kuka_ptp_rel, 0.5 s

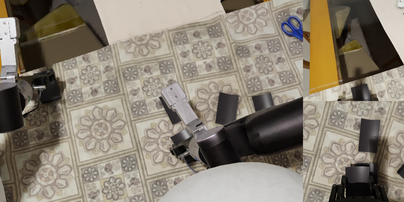R joints 86 39 -117 -125 135 5 -65, 310 -72 51, 32 9 -94, 29 -96 0, 48. L joints -74 55 91 -94 -110 33 36, 541 251 99, 56 -8 -82, -14 -99 0, 69. Camera 110 61 1080, 30 -7 -95, -23 -97 0

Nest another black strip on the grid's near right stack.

R: PTP_REL {A1 -0.02, A2 3.14, A3 -1.61, A4 -0.45, A5 -2.13, A6 0.80, A7 1.97}
R: GRIP(36.0)
L: GRIP(68.8)
